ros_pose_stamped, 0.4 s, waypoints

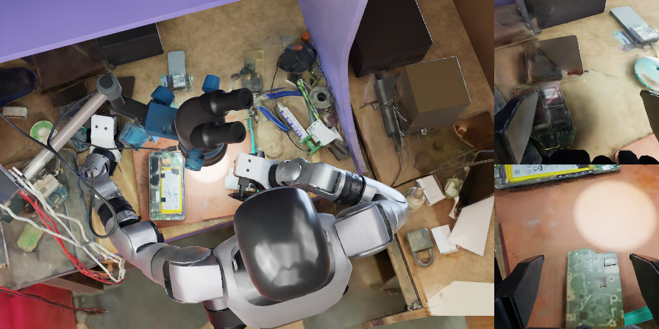R 207 20 37, 32 67 -67, 90 -43 0, 68. L 401 219 32, 77 -46 -44, -49 -87 4, 80. Camera -104 81 1288, 26 -7 -96, -27 -96 0
right_pose: {position: {x: 0.2071, y: 0.0197, z: 0.0366}, orientation: {x: -0.771, y: -0.489, z: -0.344, w: 0.219}}
right_gripper: {position: 0.0680}
left_pose: {position: {x: 0.4007, y: 0.2190, z: 0.0319}, orientation: {x: 0.824, y: -0.206, z: 0.506, w: 0.151}}
left_gripper: {position: 0.0803}

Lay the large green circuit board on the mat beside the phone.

right_pose: {position: {x: 0.2128, y: 0.0208, z: 0.0174}, orientation: {x: -0.786, y: -0.497, z: -0.312, w: 0.195}}
right_gripper: {position: 0.0691}
left_pose: {position: {x: 0.4006, y: 0.2187, z: 0.0316}, orientation: {x: 0.824, y: -0.206, z: 0.506, w: 0.151}}
left_gripper: {position: 0.0814}
